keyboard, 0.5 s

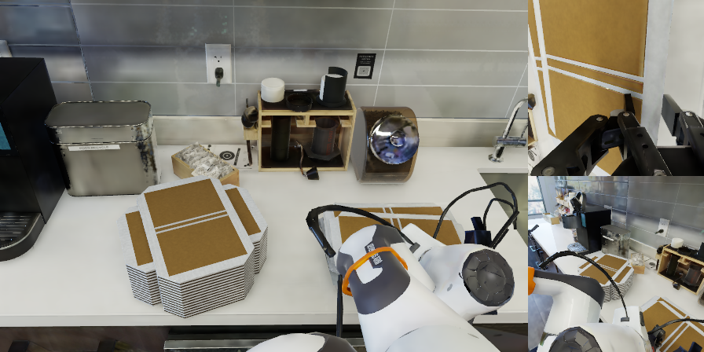R 287 688 573, 2 76 65, -1 65 -76, 32. Camera 777, 1 62 79, 100 -2 0

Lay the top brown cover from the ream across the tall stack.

> a7 r9 x31
